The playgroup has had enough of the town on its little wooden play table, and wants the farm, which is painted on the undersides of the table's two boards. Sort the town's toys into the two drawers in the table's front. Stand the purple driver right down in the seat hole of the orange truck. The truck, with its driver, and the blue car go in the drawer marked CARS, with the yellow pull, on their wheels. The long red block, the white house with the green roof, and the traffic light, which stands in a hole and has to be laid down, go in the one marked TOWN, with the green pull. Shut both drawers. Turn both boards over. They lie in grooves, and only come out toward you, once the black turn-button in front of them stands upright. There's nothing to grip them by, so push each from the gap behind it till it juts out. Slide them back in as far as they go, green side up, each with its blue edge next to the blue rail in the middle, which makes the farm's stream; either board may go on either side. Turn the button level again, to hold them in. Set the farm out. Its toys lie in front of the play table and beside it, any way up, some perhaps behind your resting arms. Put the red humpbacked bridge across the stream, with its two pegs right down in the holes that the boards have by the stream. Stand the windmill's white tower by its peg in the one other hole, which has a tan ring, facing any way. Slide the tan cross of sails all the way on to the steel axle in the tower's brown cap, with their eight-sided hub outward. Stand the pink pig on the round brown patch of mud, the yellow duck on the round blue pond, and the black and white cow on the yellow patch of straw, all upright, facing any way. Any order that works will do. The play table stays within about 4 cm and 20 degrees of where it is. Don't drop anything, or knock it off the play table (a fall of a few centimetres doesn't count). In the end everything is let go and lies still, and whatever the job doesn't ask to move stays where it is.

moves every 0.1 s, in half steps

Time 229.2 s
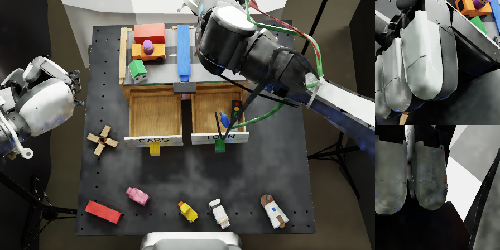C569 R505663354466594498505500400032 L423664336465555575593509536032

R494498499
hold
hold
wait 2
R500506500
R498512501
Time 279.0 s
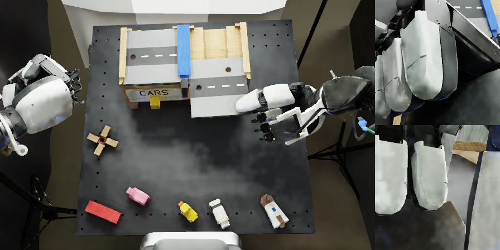C569 R515681325411500546499400498007 L424664337471560575595507531007

hold
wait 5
R499500496 L507498500496502495500
R500500490 L516496498493504490500
R502500476 L534490499488510481505
R502500463 L546488498482512473505
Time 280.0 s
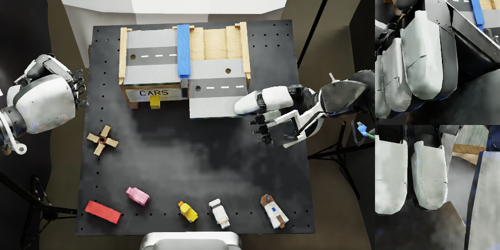C569 R515681323412499547499400498007 L428664335480569569596501527007

R503498448 L562482498479516466509
R504496439 L573480497476520458509
R507494434501498502496 L580480496473522455514
R510492434500496503496 L580484496472522456513
R508484448499492511496 L583484497470522457517
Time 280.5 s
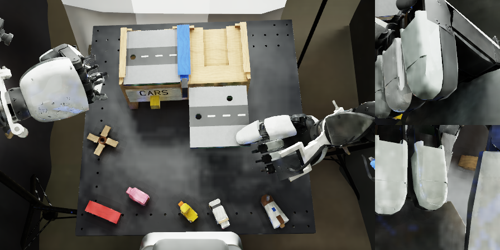C569 R515681308410499543501400499007 L446661333518585549594470516016

R506478462498488517496 L585486496470522457514
R505472486495482526496 L586486497472522456517
R502470499494476535496 L585490496469524456514
R499468516490476540496 L585494493467524457515
R491468514489472541496 L586494494469522456512
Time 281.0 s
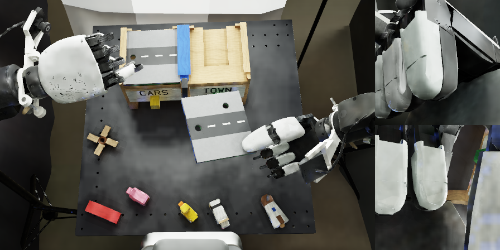C569 R516673304406475523527404504007 L465656331558579519578439513031

R487470513488468540496 L590494492469522456510
R486472511489468539497 L588496490467524457508
R484476509491472534497 L581498491471522462506
R485480507492476529497 L574500491476518465505
R487484503494482522497 L555500493482514476505
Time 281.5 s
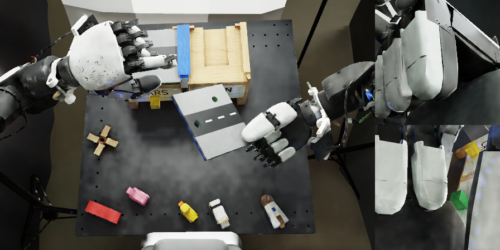C569 R514667306413450503549415518007 L483654329582557491557420520035

R490488503495488516497 L539502495488510484505
R494494502497494510497 L522502499494506492505
R498496501 L507502502
hold
R501496502
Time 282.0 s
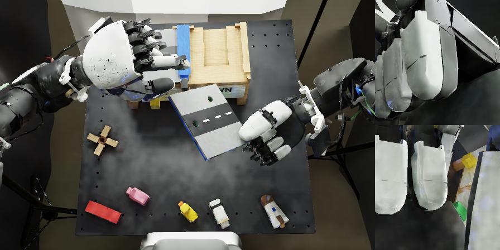C569 R513667306416446501552418522007 L487654328584552485554418521035

hold
R500496500
hold
hold
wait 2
L507502492
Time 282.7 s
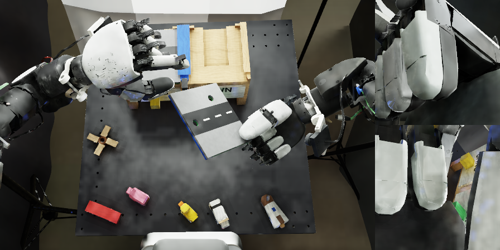C569 R513666306416446501553418522007 L487654328584552485554418521035

L511504484499502498500
L521508469496506498500
L528510461496506498500
L530508457
L527506457
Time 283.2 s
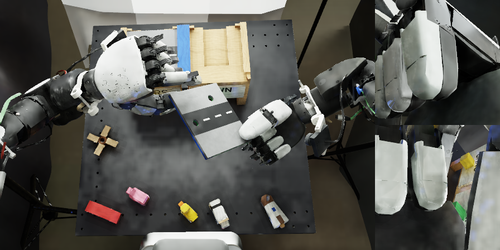C569 R513666306416446501553418522007 L492656321585550482553418521036

L517504467
L512502476
L504500489500502500462
L502500496500500500462
L500500500500500500478
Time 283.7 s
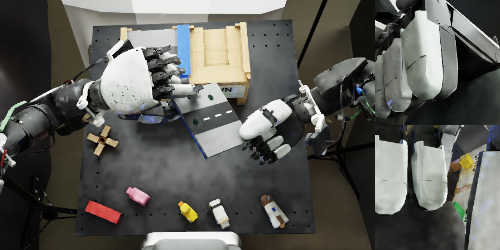C569 R513666306416445501554418522007 L494657317584550481554418520006

hold
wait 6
R500500500499500498537
R500500500500500500537
R500500500502500499528
R500500500500500500517
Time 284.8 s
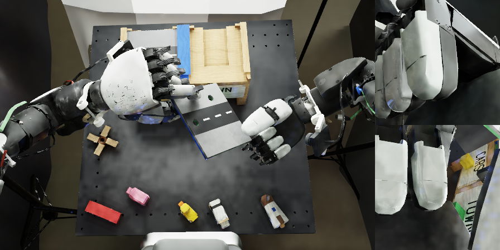C569 R513666306416446501553418522027 L494657317584550481554418521006

R500500500500500500511
R500500500500500500508
R500500500500500500506
R500500500500500500505
R500500500500500500505
R500500500500500500505
R506506505500500500505
